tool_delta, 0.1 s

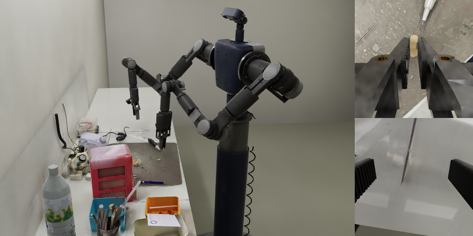R -253 777 2146, 5 100 1, -31 1 95, 74. L -80 813 1795, -7 99 8, 70 -1 71, 9. Camera 866, 0 34 94, 100 0 0

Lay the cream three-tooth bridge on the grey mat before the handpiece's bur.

R500500500500500500500 L499502511500500501495
